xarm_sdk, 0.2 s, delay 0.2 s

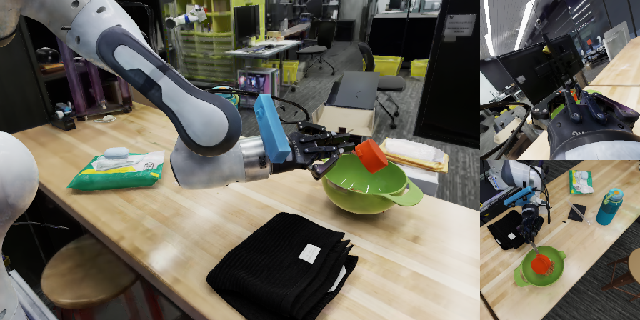R 603 -253 190, 73 -68 8, -56 -67 -49, 21. Camera -8 -452 473, 70 54 -46, 60 -80 -3
arm.set_servo_cartesian([603.3, -253.2, 190.5, -80.8, -60.1, -140.6])
arm.set_gripper_position(197)

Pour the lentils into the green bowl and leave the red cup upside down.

arm.set_servo_cartesian([532.4, -163.3, 230.9, -94.0, -67.2, -131.3])
arm.set_gripper_position(0)
